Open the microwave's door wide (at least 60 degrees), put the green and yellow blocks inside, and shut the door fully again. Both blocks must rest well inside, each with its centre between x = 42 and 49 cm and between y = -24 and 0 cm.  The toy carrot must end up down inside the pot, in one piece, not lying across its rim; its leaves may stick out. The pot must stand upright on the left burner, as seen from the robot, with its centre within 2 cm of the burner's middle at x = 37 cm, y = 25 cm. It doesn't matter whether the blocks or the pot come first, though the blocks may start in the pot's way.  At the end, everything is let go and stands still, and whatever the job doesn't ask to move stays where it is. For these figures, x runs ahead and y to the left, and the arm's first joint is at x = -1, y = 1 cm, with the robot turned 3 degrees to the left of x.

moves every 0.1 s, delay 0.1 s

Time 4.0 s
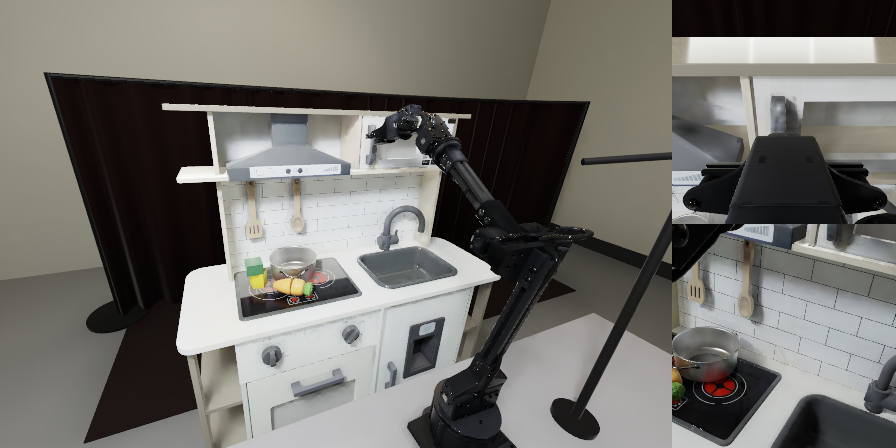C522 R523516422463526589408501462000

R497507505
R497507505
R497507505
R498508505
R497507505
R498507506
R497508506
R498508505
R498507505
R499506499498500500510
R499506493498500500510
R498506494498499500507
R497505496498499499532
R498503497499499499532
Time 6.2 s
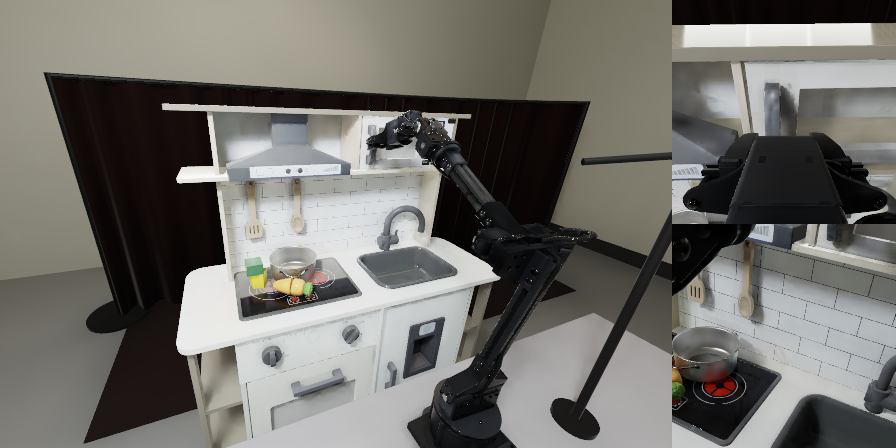C522 R524520422465528589407500463040

R497501507
R497500506
R497500507
R497500506
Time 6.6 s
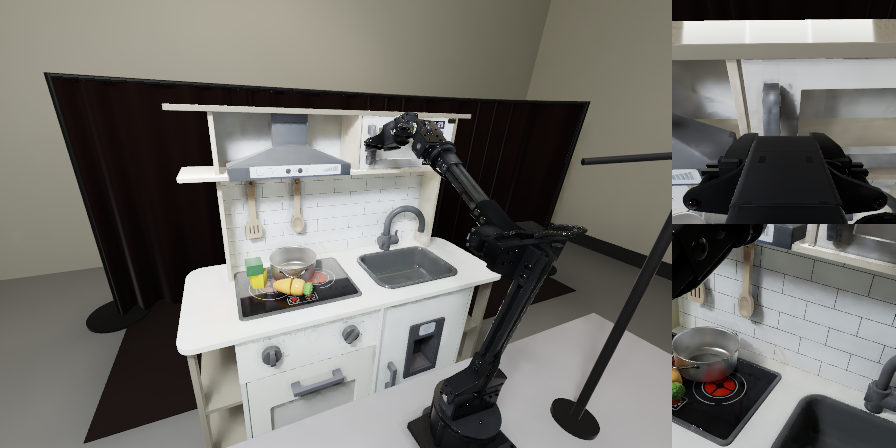C522 R523521425465529589407500463040

R497499504
R498499501
hold
R500498500
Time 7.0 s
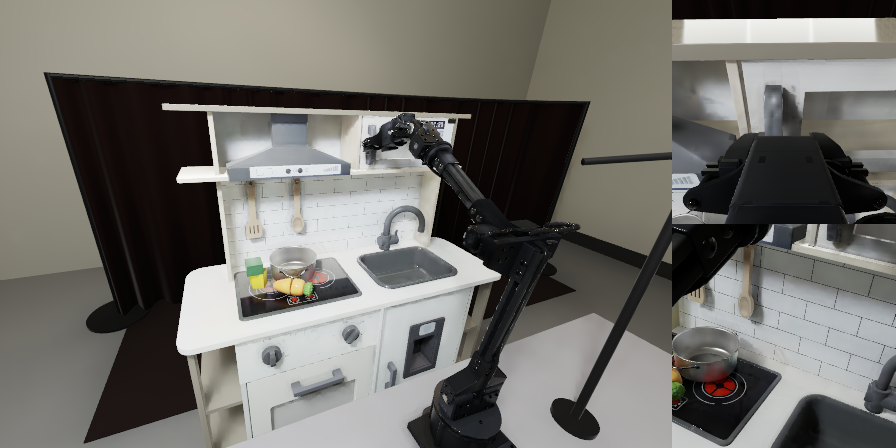C522 R522521426464529589407500463040

R500498500
hold
R500498501
hold
R498499499500500500494
R495500498500499500494
R496500498500499500488
R498500499500500499488
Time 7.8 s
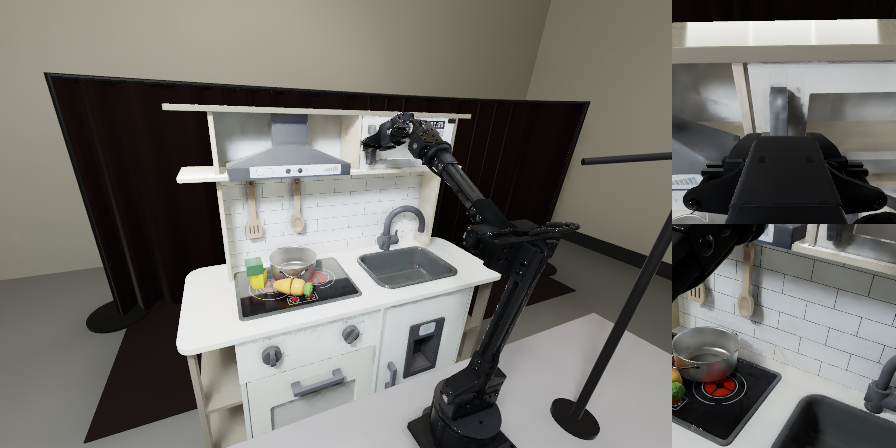C522 R521521425463529588408499462033

R499500500500500499488
R499499500500500500488
R500500500500500500488
R500500500500500500490
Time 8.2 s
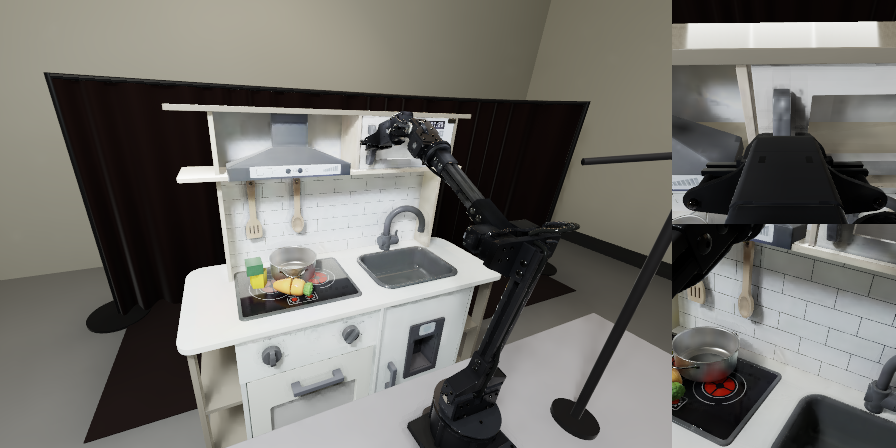C522 R520520425463528589408500462015

R500501500500500500492
R500501501499500500495
R500500500499500500495
R501501501500500500504
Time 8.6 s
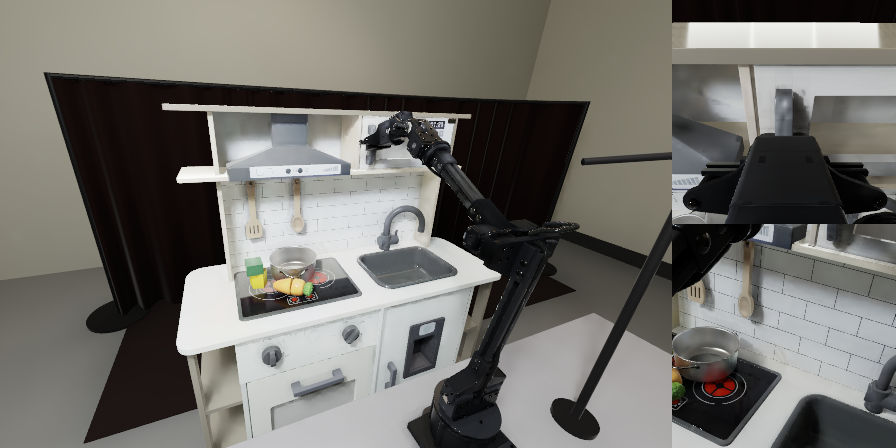C522 R520520425463529588408501461013

hold
hold
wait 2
R508500488
R517499476500499500500
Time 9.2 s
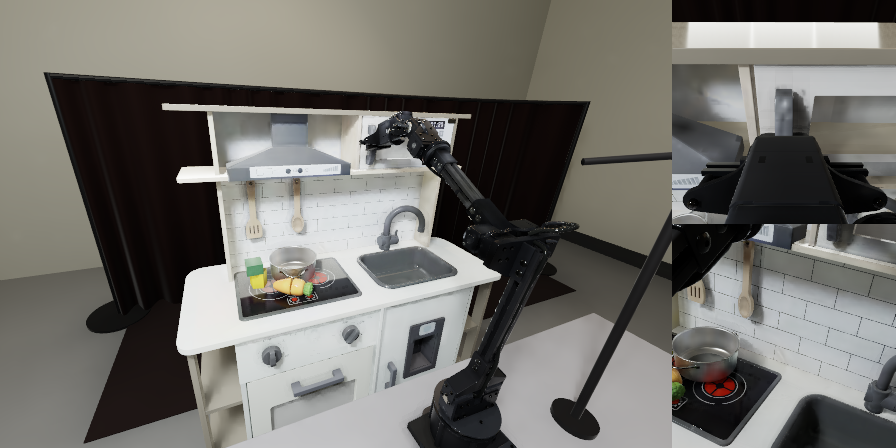C522 R520520425463528589408501461013

R522498468
R524498467500498500500
R520498474
R523498475
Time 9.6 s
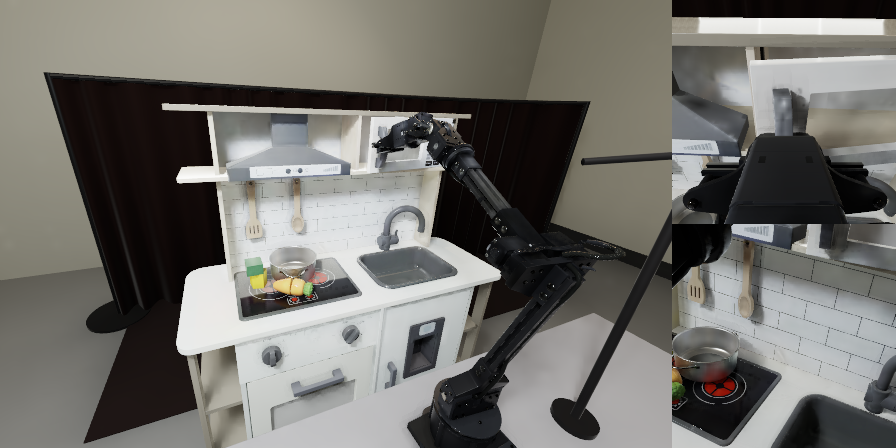C522 R527521414459529587410501457015

R527498472500500500504
R525498476
R527498478501501500500
R532498476501500500500
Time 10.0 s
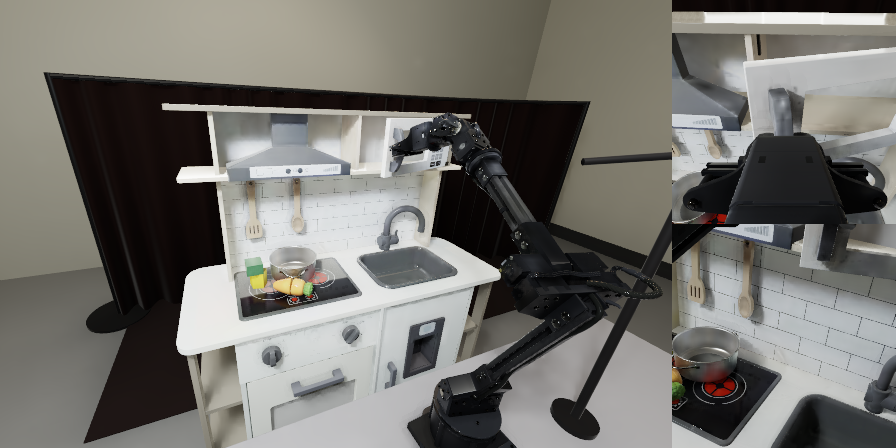C522 R533521406457530585411501455016

R530499480
R531499483501503500504
R534499480
R529499487501504500500
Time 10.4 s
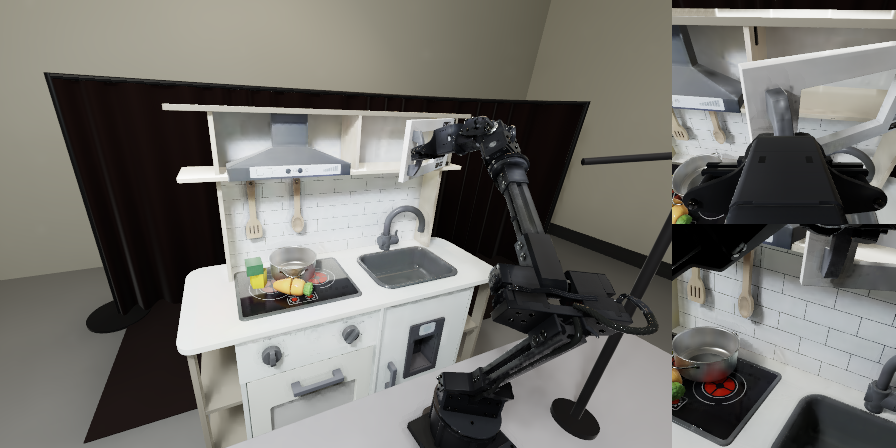C522 R544521398452530583414500450017

R516498495501505500514
R507499498500503501514
R505499499501502500510
hold
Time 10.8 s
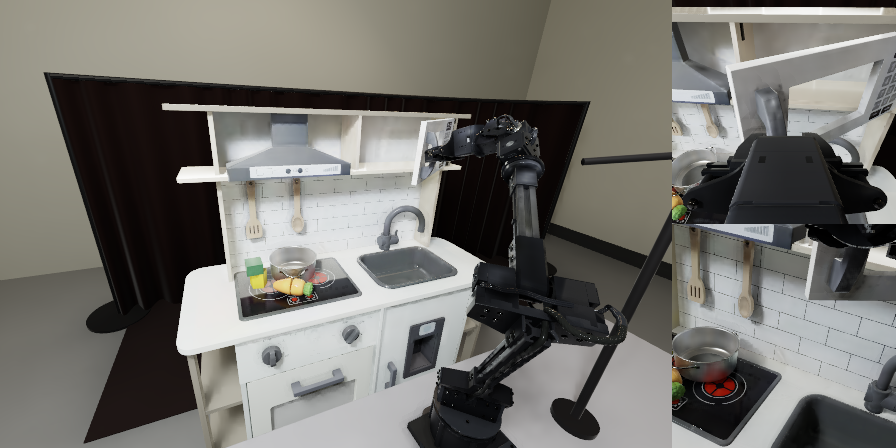C522 R548521396456530584412500453030

R500499498
R499499498
hold
R497502485498503499500
